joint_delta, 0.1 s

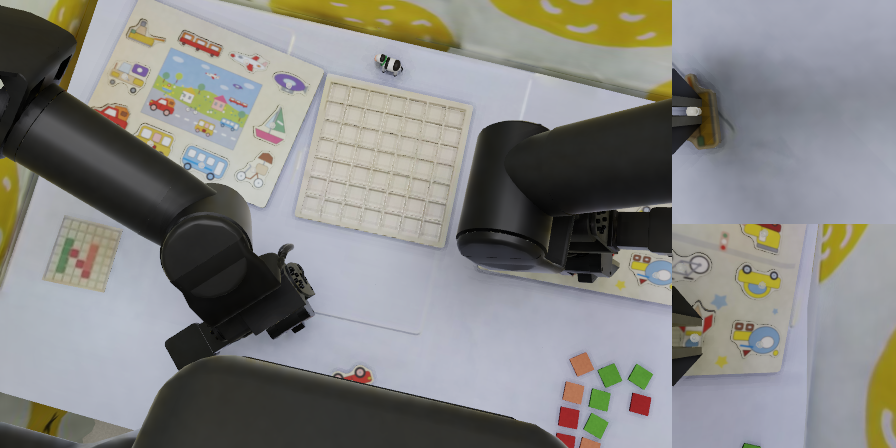R joints -100 -11 144 -108 89 -76 12, 314 -298 78, 8 -62 -78, -99 -13 0, 16. L joints -73 37 -126 -128 -65 -22 -62, 158 84 20, 9 -9 -99, 69 72 0, 7. Camera 149 20 821, 15 4 -99, 26 -97 0

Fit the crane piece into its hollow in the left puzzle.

R500500500500500500500501 L492505503485510499490493
